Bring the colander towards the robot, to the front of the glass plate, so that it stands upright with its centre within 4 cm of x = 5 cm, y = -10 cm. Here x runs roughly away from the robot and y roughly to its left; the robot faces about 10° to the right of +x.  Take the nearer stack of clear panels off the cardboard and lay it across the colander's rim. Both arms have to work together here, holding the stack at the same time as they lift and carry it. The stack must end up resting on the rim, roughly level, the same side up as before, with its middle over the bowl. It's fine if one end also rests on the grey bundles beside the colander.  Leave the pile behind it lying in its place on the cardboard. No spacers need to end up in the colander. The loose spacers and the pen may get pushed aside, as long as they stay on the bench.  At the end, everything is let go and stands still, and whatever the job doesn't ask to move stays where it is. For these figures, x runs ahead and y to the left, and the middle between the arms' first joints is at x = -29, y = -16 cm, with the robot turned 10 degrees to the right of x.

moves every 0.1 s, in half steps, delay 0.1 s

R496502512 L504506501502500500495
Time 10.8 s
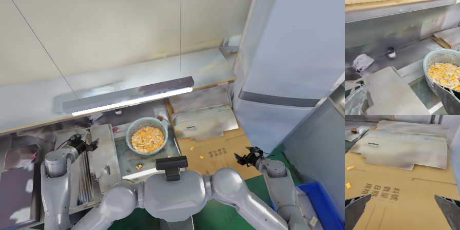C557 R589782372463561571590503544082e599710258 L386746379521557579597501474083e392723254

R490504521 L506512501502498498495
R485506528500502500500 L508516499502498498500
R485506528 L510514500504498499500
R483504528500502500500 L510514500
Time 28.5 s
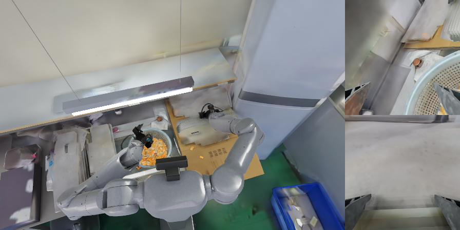C557 R552813461485567573598500520082e582713365 L455777407521543588554570453081e386740297

R507520483494500499500 L572500492510524524500
R507520483494500497500 L573502488508522524500
R507520483494500497500 L557500489508514515500e519524521
R507520483494500499500 L559500488508514515500e521524522
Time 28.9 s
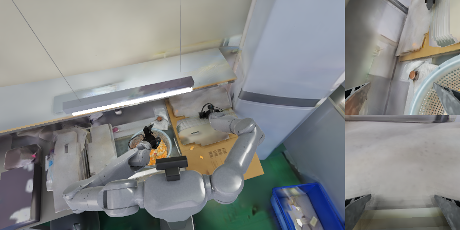C557 R552813461485567573598500520082e582713365 L468776406527540587532582452081e388743304

R507520483494500499500 L568504483507518519500
R507520483494500497500 L563500484508516515500
R507520483494500497500 L561500486508516515500
R507520483494500499500 L568502483509518520500
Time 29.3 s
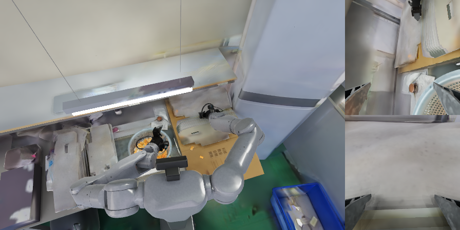C557 R552813461485567573598500520082e582713365 L480777403531539587516588455081e392746309

R507520483494500499500 L559500488507516517500
R507520483494500497500 L561506486507516517500e530522527
R507520483494502497500 L567508487509516520500e538526529
R507520483494500499500 L560512484504514513500
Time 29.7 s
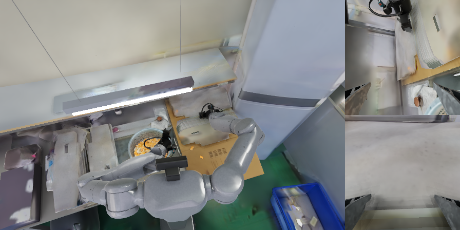C557 R552813461485567573598500520082e582713365 L492777401536538585498591460081e397749317

R505520483 L555518487504512511500
R507520483 L557532487506510513500
R507520483 L551532488503508509500e538534502
R507520483 L542540489501506504500e539540482
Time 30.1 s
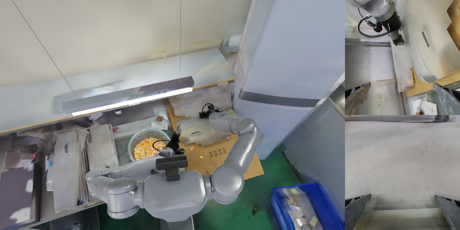C557 R552813461485567572598500520082e582713365 L504781398539538584486592464081e404753322

R507520483 L540556488500502502500
R507520483 L540560488499502504500
R507520483494502497500 L528536490
R507520483494502497500 L519530493e525528470
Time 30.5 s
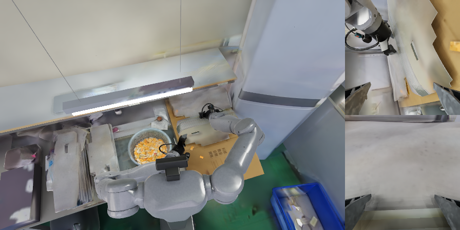C557 R552813461485567572598500520082e582713365 L511791396540539583483592465081e412760320

R505520483 L519532495e529532462
R505518483 L515540492
R505518483 L513528496
R505518483 L511520498
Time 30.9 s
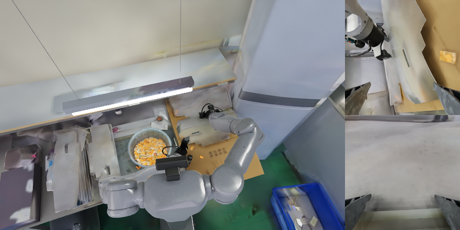C557 R552813461486567572598500519082e582713365 L515797395540539583483592465082e416764315

R505518483 L511518498e516516476
R505518483 L511514496e517516472
R505518485 L505516497
R505518485 L504512499
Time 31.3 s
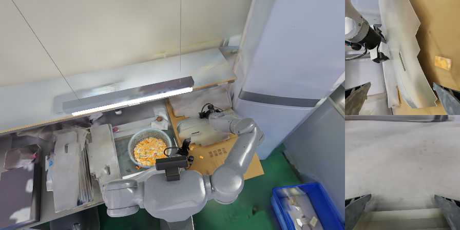C557 R552813461486567572598500519082e582713365 L517800395540539583483592465082e419767312

R505518485 L504510499
R505518485 L507510497
R505518485 L507510497e512510480
R505518485 L504506499e509508481
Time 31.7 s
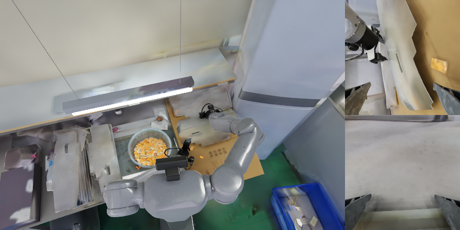C557 R552813461486567572598500519082e582713365 L518801395540539583483592465082e420768311

R505518485 L498506498
R505518485
R505518485
R505518485
R505518485
R505518485
R505518485
R505518485 L508510501
R505518485 L516518503500502500500
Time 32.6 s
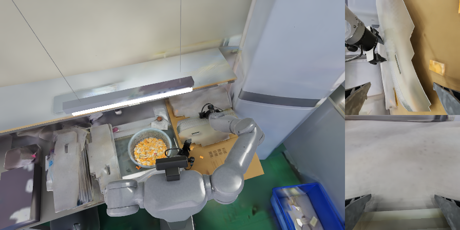C557 R552813461486568572598500519082e582713365 L518803395540539583483592465082e422769309

R505518485 L518518499
R505518485 L517514509
R505518485 L517510517
R505518485 L515502521
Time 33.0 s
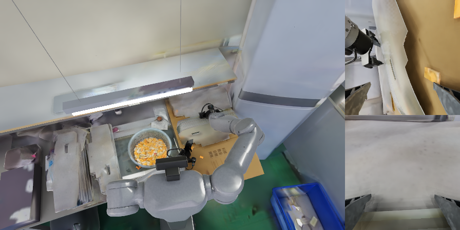C557 R552813461486568572598500519082e582713365 L521806396541539582482592465082e425770310

R505518485 L512498524e522506504
R505518485 L514500527e523506506
R505518485 L514500525
R505518485 L514500527
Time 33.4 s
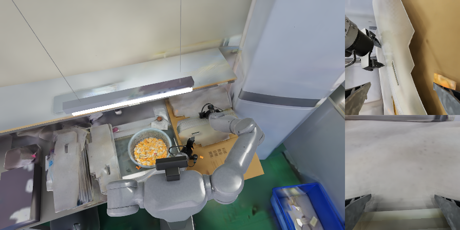C557 R552813461486568572598500519082e582713365 L524806401541539582483592465081e429770311

R505518485 L513500529
R505518485 L513500529
R505518485 L506492515501500494460
R505518485 L497486504504498488460
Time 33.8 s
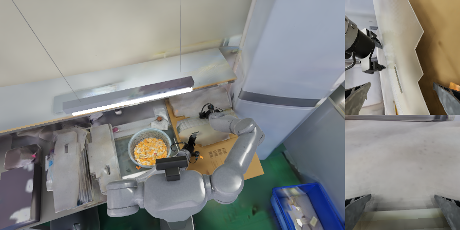C557 R552813461486568572598500519082e582713365 L526807405542539582483592465075e432771314

R505518485 L494476501506498487460
R505518485 L496476499504498487460
R507506483 L496480501504498488464
R507494481496498497500 L498486502503498492480
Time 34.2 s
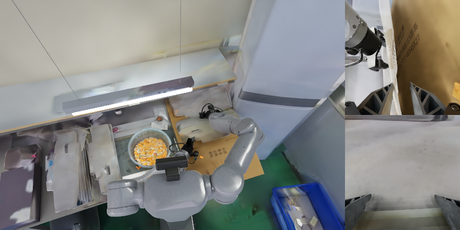C557 R553814461486568572598500519082e582713365 L526803405544533584492594467019e431771311

R509484481499496496500 L498496500501498496485
R512476488 L498498498501500496485
R513470494501500496500 L498498498501500496486
R511468496 L499498496
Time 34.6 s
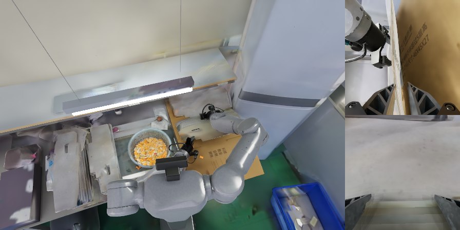C557 R554811457486569571598498521082e585709363 L525801405544530585496595469015e431771310

R509472495503498496500 L499498496498500498490
R513476492503498494500 L498496498499500496490
R516478488503498494500 L498496498501500496490
R516476487503496494500 L498496498501498496490
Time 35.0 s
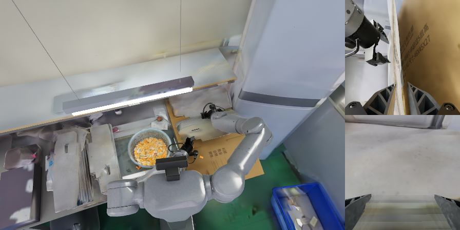C557 R555805456487569572597495522082e588705361 L525801405545529585497595469014e431772309

R518476487503496494500 L500494498501498496490
R518476487503498494500 L500492500503500494490
R519476485503498492500 L500490502503500494490
R519476485503498492500 L498490502
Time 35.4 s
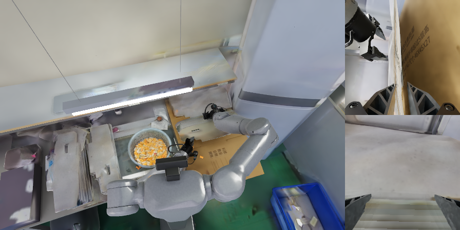C557 R558801453488568573596490525082e592702358 L525801404545528585500595469014e431772308

R514482490 L500488502503498496490
R514482490503498496500 L500488502
R514480486503496494500 L500488502503498494490
R519478485503498494500 L500486502503498494490
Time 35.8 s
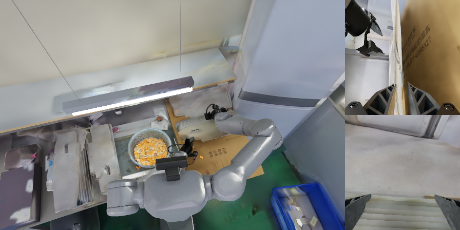C557 R560797451489567574595486527082e595699355 L524800404545526585502595470013e431772307

R516476487503498494500 L500486502503500494490
R516476487503498494500 L500484502503500494490
R516474487503498494500 L500484502503500494490
R519476485503496492500 L500484502503500494490
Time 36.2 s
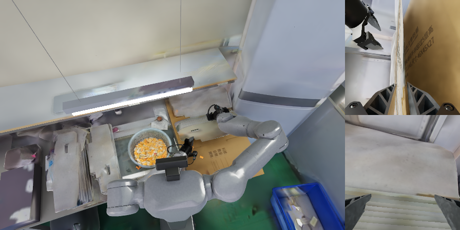C557 R563793448490566575594482528082e598697351 L524799404545525586505595470013e430772306

R514482490503498494500 L500486502
R516490487505496493500 L502488502
R519494481506492487500 L502490502
R524496476507494485500 L502490502
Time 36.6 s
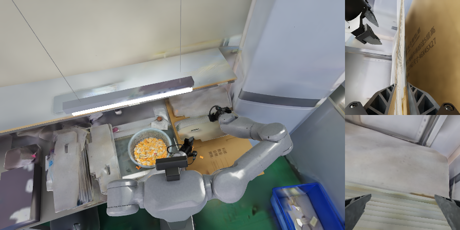C557 R565790445491564576592475532082e601695347 L524799404546524586506595470013e430772306

R520494479506494487500 L502492502
R520496479506492487500 L502494502
R524496478507492485500
R524496476507494485500
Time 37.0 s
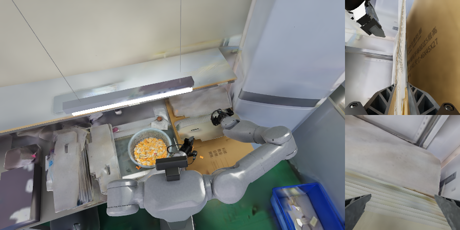C557 R569789441493561579586464536082e604695343 L524798404546523586506596471013e430772306

R522496477506494487500
R520496479506492487500
R522496477509492485500
R522496477509492485500
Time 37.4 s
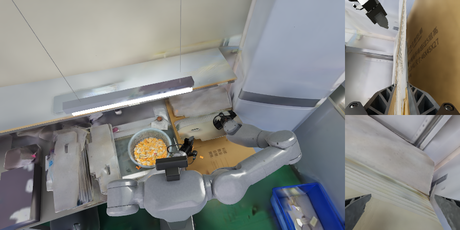C557 R573788437495558582579452539082e607695338 L524798404546523586506596471013e430772306

R520496477506494487500
R522494479506494487500
R520494479506492487500
R522496477506492487500
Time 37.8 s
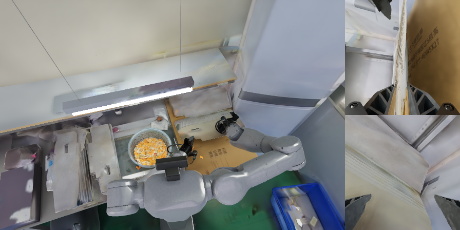C557 R577787432496554584570442541082e610696332 L524798404546523586506596471013e430772306

R520496477508494487500
R520494479508494487500
R520494479506492487500
R522494479508494487500
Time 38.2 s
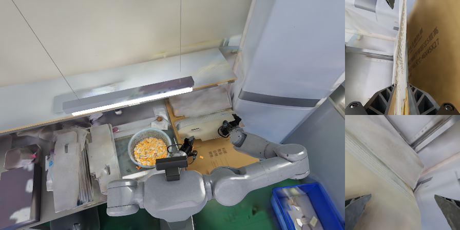C557 R581786428496550586560432542082e613698325 L524798404546523586506596471013e430772306

R519490483510496489500
R515488484508492487500
R517488483507490483500
R517492481507490483500
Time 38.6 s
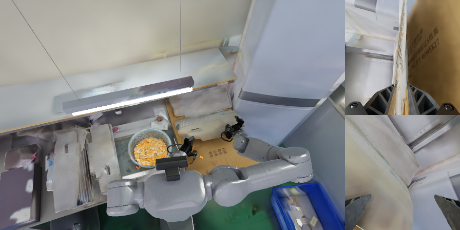C557 R586785424497546589552425541082e613696322 L524798404546523586507596471013e430772306

R515494480507490485500
R518496479507490485500
R518496479507490483500
R518496477507492483500
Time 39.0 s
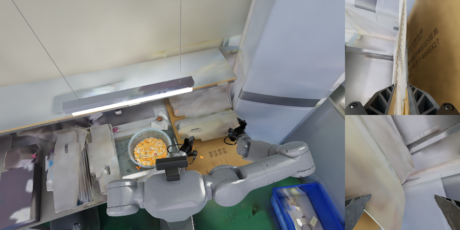C557 R589784420496541591540417540082e612690325 L524798404546523586507596471013e430772306

R518498479505492485500
R516500476504490487500
R518498477507490485500
R522500475507492483500
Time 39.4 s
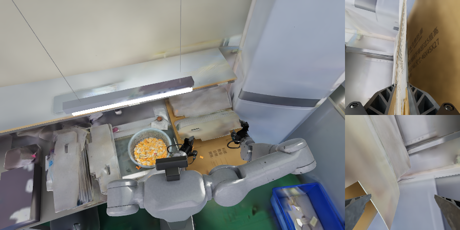C557 R593783415494537593528411537082e610687327 L524798404546523586507596471013e430772306

R520500477505492485500
R515510480505492485500
R513516482507492485500
R511520482506492489500
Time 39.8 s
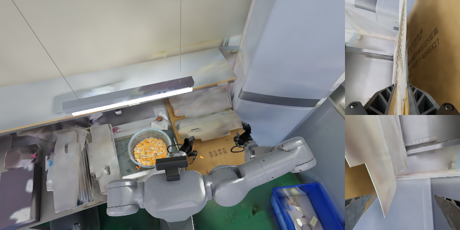C557 R596783412492533594515407534082e610687327 L524798404546523586507596471013e430772306

R511518484504494488500
R508514487504496490500
R503516492503496494500
R501516494503498496500
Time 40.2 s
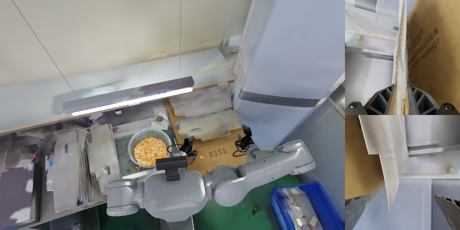C557 R598786409490531595506405532082e611691326 L524798404546523586507596471013e430772306

R501516494503498496500
R499516494503498496500
R501514494501498496500
R501514494500498498500
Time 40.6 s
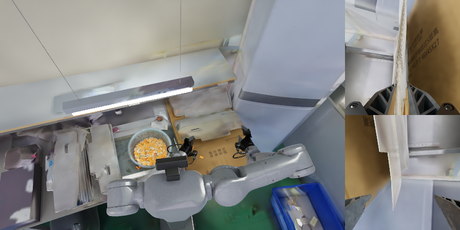C557 R598789408490530595502405530082e613695324 L524798404546523586507596471013e430772306

R501510496503498496500
R501510496
R501510496500498498500
R500510498
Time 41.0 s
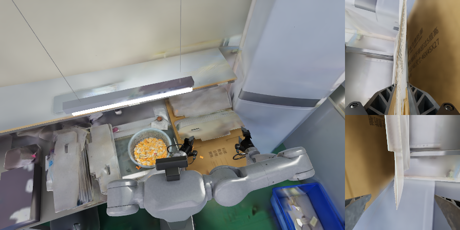C557 R598791408489529595499404529082e614698322 L524798404546523586507596471013e430772306

R500510498502498498500
R499508496
R501510494500500498500
R501510496501498496500
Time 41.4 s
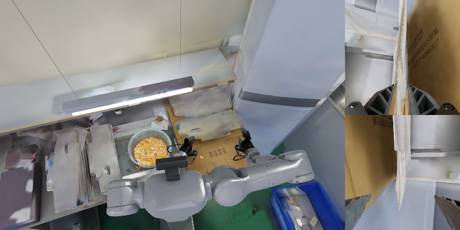C557 R599793407488528595497404528082e614700320 L524798404546523586507596471013e430772306

R500508498
R501508496502500498500
R499508496503498496500
R501508496
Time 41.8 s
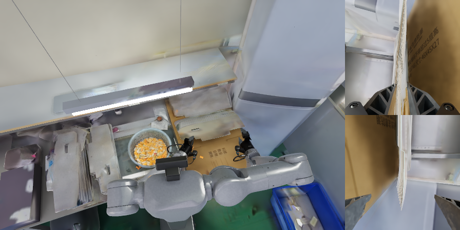C557 R599794407488527595494404527082e615703319 L524798404546523586507596471013e430772306

R500504498
hold
hold
hold
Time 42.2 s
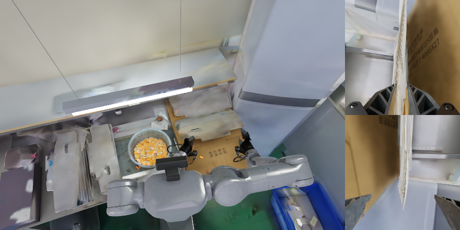C557 R599795407488527595494404527082e615704317 L524798404546523586507596471013e430772306

R496504512500500500492
R496508522500500500492
R497506528502502502495
R497506530
R497504530
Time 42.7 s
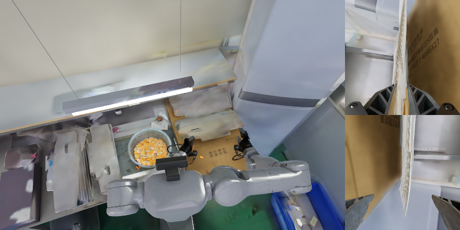C557 R598797411487529595493404528075e615709313 L524798404546523586507596471013e430772306

R499500520
R497500520502500502490
R496504526502500500490
R497502530504502501495
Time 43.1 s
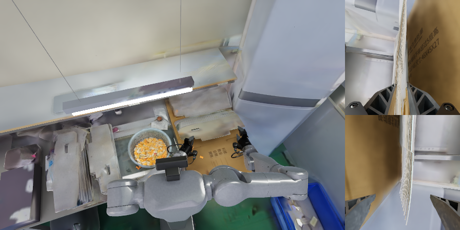C557 R597798415487529595493404528068e615716309 L524798404546523586507596471013e430772306

R495504530
R493506529
R495502519
R499498508502500502460
